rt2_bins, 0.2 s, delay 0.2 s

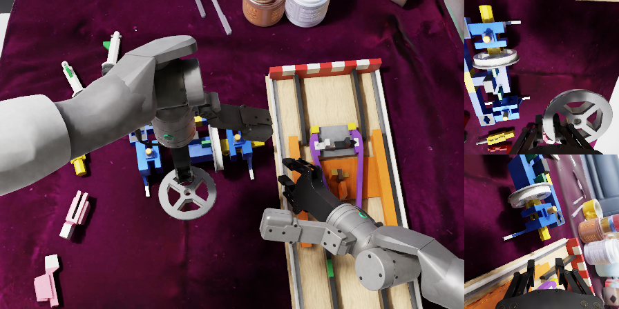R 434 -65 106, 67 55 -50, 66 -15 73, 28. L 402 103 188, -12 -2 -99, -97 -23 12, 14. Camera 126 13 1113, 32 2 -95, 6 -100 0

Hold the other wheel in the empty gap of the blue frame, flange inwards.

0 111 143 130 126 113 135 157 128 128 128 128 128 128 255
